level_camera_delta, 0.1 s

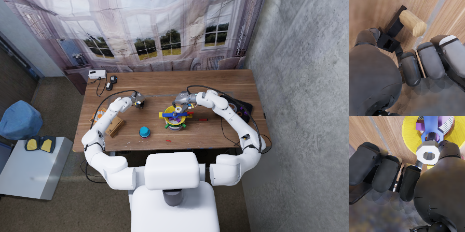R 23 1102 616, -1 100 -1, 68 0 -73, 39, tips -53 -144 231, -52 -196 233, -17 -148 130, 6 -146 128, 25 -145 122. L -272 1291 758, -29 95 9, 30 0 95, 32, tips -79 145 219, -81 188 220, -37 148 124, -17 150 123, 3 155 118. Camera 1335, -1 89 46, 100 1 0

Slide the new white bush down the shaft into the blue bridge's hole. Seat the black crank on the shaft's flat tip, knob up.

R491501504500496500461t500500500i500500500m500500500r500500500 L500500500500500500468t500500500i500499500m500500500r500500500
